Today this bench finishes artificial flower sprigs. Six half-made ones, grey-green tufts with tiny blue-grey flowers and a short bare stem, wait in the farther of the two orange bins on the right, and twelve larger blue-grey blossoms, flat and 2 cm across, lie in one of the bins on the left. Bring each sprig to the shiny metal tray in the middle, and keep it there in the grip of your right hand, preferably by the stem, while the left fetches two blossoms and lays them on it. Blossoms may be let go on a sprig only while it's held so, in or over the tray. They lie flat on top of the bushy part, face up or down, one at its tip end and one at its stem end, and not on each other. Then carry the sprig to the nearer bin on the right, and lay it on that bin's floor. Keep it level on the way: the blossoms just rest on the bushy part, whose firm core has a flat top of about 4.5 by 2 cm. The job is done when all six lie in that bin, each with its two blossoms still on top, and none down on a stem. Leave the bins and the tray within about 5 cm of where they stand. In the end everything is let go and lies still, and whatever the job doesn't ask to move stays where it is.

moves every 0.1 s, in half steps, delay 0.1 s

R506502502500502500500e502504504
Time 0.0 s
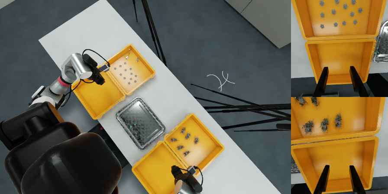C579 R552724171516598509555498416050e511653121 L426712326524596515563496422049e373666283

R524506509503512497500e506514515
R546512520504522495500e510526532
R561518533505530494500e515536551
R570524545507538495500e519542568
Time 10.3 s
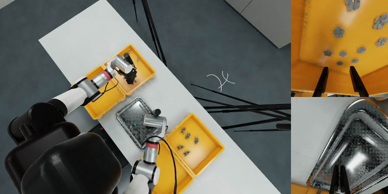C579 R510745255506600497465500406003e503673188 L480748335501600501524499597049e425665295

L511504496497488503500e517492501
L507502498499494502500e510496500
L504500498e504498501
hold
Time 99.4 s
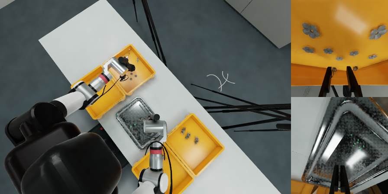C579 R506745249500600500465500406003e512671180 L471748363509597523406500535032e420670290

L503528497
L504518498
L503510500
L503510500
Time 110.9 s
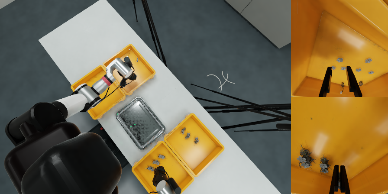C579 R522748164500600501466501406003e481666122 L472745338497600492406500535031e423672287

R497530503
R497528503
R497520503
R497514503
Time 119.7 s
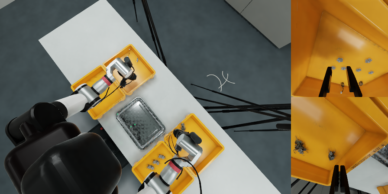C579 R562736237504600503401504516003e518668172 L472745338497600492406500535031e423672287

R390500586498402493499e515486523
R380508567497402495499e515484523
R374516546495404496499e515484520
R380522520494410498499e513486516
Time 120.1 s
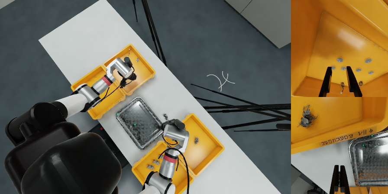C579 R537738251504600504416506447003e520666176 L472745338497600492406500535031e423672287

R389524499493418502499e511486515
R403524485493428502499e511488512
R423522478493442502499e509490508
R444518477495456503499e508492506
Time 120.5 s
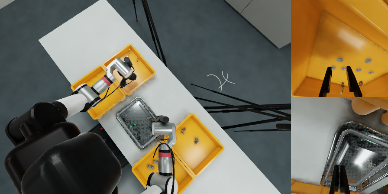C579 R516743249501600501454501411003e522664178 L472745338497600492406500535031e423672287

R470510486499474502499e505494504
R491502495500490500499e502498501
hold
hold
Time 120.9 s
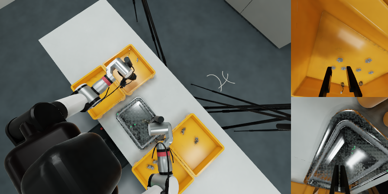C579 R512745246500600500465500406003e523663179 L472745338497600492406500535031e423672287

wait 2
L500512500
L501524498
L501530498
L501528498
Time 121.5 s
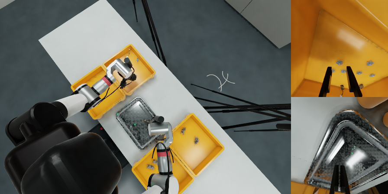C579 R512744247500600500465500406003e523663179 L472749338497600492406500535031e423671287

L501526498
L503518500
L503510500
L503508500
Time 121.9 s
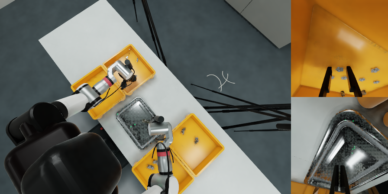C579 R512744247500600500465500406003e523663179 L472753338497600492406500534031e424671287

L503506500500502500482
L503502500500502500482
L498502499499500502489
L497502500499500502495
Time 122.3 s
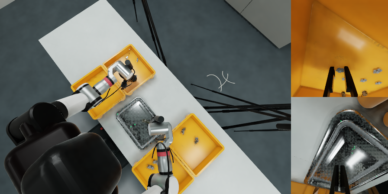C579 R512744247500600500465500406003e523663179 L472754338497600492406500535019e425671287

L497502500500500500495
L497502500500500500495
L497484497500500500505
L498466499
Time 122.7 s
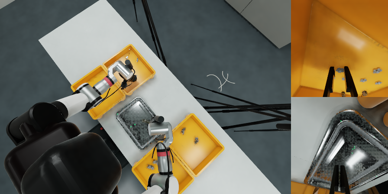C579 R512744247500600500465500406003e523663179 L472753338497600492406500535019e424671287

L504432493
L506408487e473506501
L506442492e482502506
L499484502
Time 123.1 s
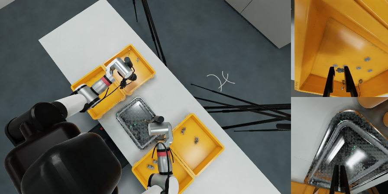C579 R512744247500600500465500406003e523663179 L473739336498600492406500535019e421672287

L496500499
hold
hold
hold
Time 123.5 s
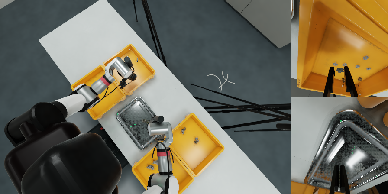C579 R512744247500600500465500406003e523663179 L473739336497600492406500535019e420672287

hold
L507498495500506500500e502500501
L527494480504522498500e500502497
L554488457509544495500e498506490
L577484426514564493500e497510485
L588484391512580492500e497512479
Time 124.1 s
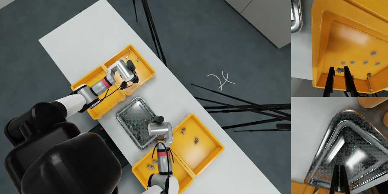C579 R512744247500600500465500406003e523663179 L482737328498600499420499561019e420673285

L593482353510590488500e495514475
L584482323509596486500e492516472
L568482299504598485500e492514472
L545480288503594484500e490514474
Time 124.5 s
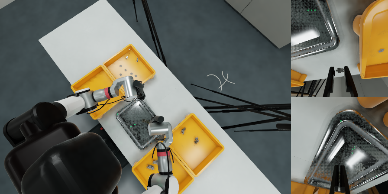C579 R512744247500600500465500406003e523663179 L500733292509600503478499598019e418676280

L522478295500584484500e488512474
L503478318496572486500e489510478
L494480360495554488500e491508482
L492488416496532492500e493506489
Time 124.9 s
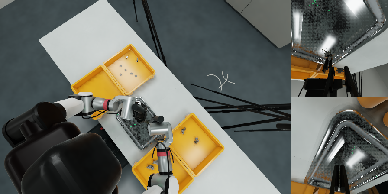C579 R512744247500600500465500406003e523663179 L501728256518598494530500595019e417678276

L497494466498512496500e497502495
L501498493
hold
hold
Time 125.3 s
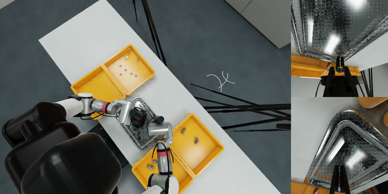C579 R512744247500600500465500406003e523663179 L501728252519598492535500594019e416678275

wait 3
L507510498
L511522496
L509526495
L511526496
L511526496e513494513
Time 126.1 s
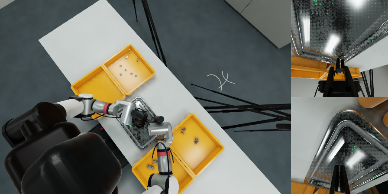C579 R512744247500600500465500406003e523663179 L503733251520598492535501594019e417678275

L511526496e514492517
L510522500
L506516499
L504512498
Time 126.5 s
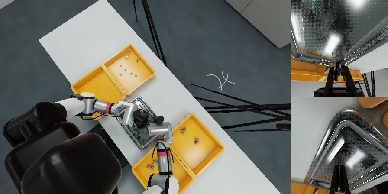C579 R512744247500600500465500406003e523663179 L505737250519598492535501594019e419678276

L503508500500502500514
L502502501500502500507e505496509
hold
hold
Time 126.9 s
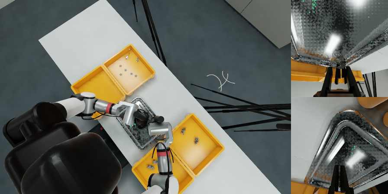C579 R512744247500600500465500406003e523663179 L505738250519598492536501593026e419678276

hold
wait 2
L495482503
L486464504
L474434510500500500506
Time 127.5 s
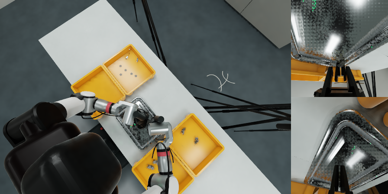C579 R512744247500600500465500406003e523663179 L504734250520598492536500593026e418677278

L464412515502498501506
L480442512
L493484505
hold
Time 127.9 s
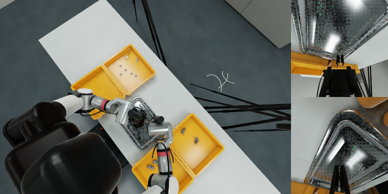C579 R512744247500600500465500406003e523663179 L500723252520598493535500594031e416676281

hold
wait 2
L501504514500494500500e499500502
L514512553502478501500e499498504
L525524608503456503500e502494510
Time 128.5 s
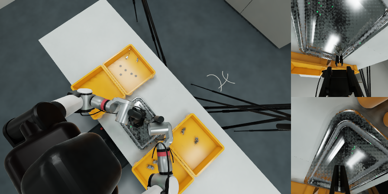C579 R512744247500600500465500406003e523663179 L500724256519598494528500596031e416676282

L526530659505436504500e503492515
L516534703506420505500e505490519
L494534734506408502500e504488524
L463534749504398501500e500486526
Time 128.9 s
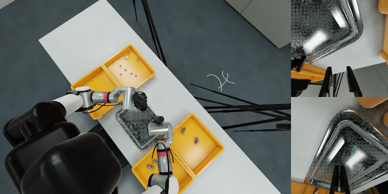C579 R512744247500600500465500406003e523663179 L503731296516598507472497596031e416674285

L429534750504394501500e500486526
L397532734503396500500e501484524
L372532708501400498500e498486524
L359534671501404496500e497486523
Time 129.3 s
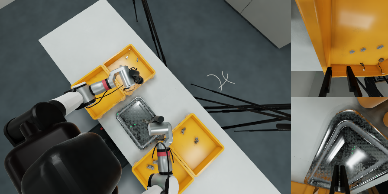C579 R512744247500600500465500406003e523663179 L483739345506598518413496549031e416671290

L358534631499414494500e496486520
L367534595498426496500e498488519
L388530566497440497500e500488516
L418524539497458497500e501490511
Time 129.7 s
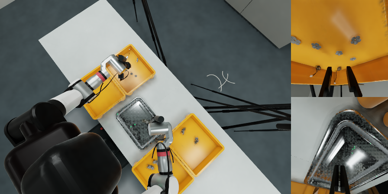C579 R512744247500600500465500406003e523663179 L455746367498598518400499495031e415669293

L455514520500474497500e499494507
L485504506498490499500e500498503
L497500503
hold
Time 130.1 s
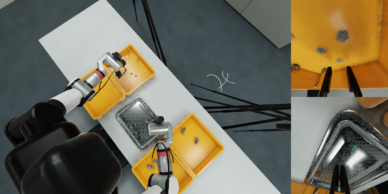C579 R512744247500600500465500406003e523663179 L449748369497599516401500483031e415668295

hold
hold
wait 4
L502512501
L500524503
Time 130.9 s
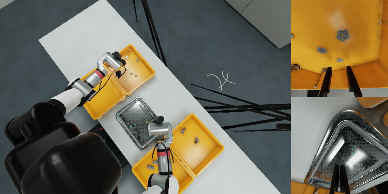C579 R512744247500600500465500406003e523663179 L449748369497599517401500484031e416667295

L499528502
L500518500
L502512501
L502510501
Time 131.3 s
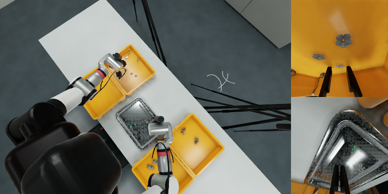C579 R512744247500600500465500406003e523663179 L449753370497599516401500484031e419666296

L500506500502500501482e512504492
L500502500502500501482e508506491
L505504494498500499489
L504502495498500499495
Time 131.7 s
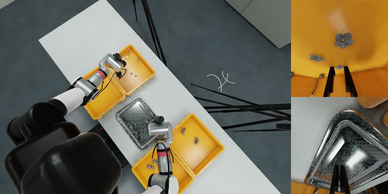C579 R512744247500600500465500406003e523663179 L449753370497598517401500484018e420666296

L501502496498500499495
L501502496500500500495
L498484496500500500505
L500466497
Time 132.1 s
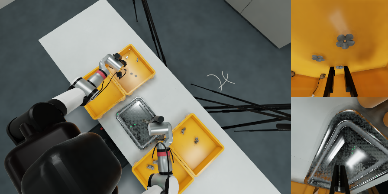C579 R512744247500600500465500406003e523663179 L449752370497599517401500484018e419667295

L502434494
L504410485
L503444490
L500486497e505506488
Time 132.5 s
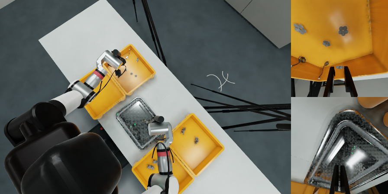C579 R512744247500600500465500406003e523663179 L450738368498598518401501484018e415670292

L498504496e509504492
hold
hold
hold
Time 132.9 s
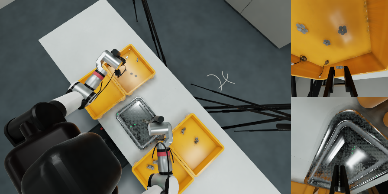C579 R512744247500600500465500406003e523663179 L450739368497598517401500484018e415671291

hold
hold
L508498496500504500500e501500498
L533494486500520503500e503502497
L566492464501540506500e505506491
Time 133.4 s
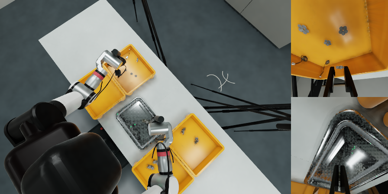C579 R512744247500600500465500406003e523663179 L452738367497598517401499490018e416671290

L596490437501556506500e506510484
L619492406501572506500e505512478
L630494374499584507500e505514475
L633496340499594507500e505514473
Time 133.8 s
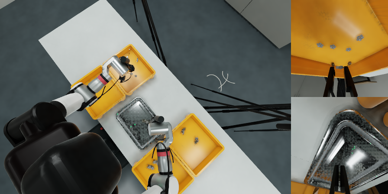C579 R512744247500600500465500406003e523663179 L476736349502598518408495539018e417673287

L627498309498600506500e503516471
L610500279496606505500e503516468
L584496263494606501500e500516469
L555494258493602499500e499514470
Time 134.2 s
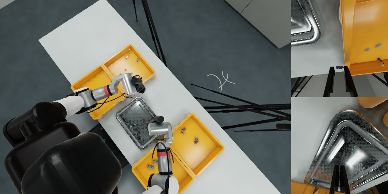C579 R512744247500600500465500406003e523663179 L500734305511599511462494592018e418676281

L526492267493594499500e500512472
L504488288493584496500e499510473
L489486322493570496500e498508477
L482488365494552498500e498506483
